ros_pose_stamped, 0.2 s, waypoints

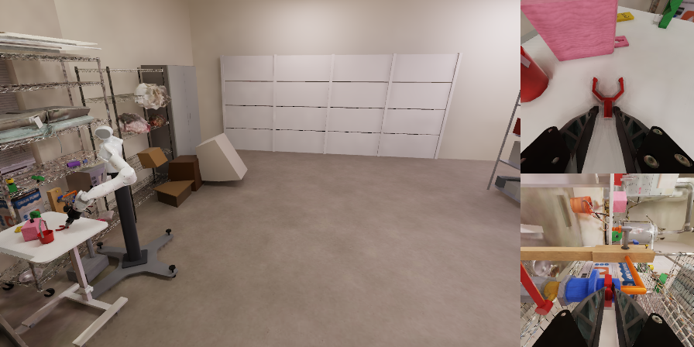R 324 -116 -42, 75 66 0, 0 0 100, 12. L 286 505 0, 60 -9 -79, -17 -99 -2, 29. Camera -412 2536 1026, -32 -88 -35, -94 35 0
right_pose: {position: {x: 0.3241, y: -0.1163, z: -0.0415}, orientation: {x: 0.293, y: 0.643, z: 0.646, w: 0.289}}
right_gripper: {position: 0.0125}
left_pose: {position: {x: 0.2856, y: 0.5053, z: 0.0000}, orientation: {x: 0.943, y: -0.084, z: 0.320, w: 0.020}}
left_gripper: {position: 0.0286}

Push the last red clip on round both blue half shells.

right_pose: {position: {x: 0.3241, y: -0.1165, z: -0.0416}, orientation: {x: 0.293, y: 0.643, z: 0.646, w: 0.289}}
right_gripper: {position: 0.0000}
left_pose: {position: {x: 0.2902, y: 0.5042, z: -0.0085}, orientation: {x: 0.944, y: -0.084, z: 0.318, w: 0.020}}
left_gripper: {position: 0.0288}
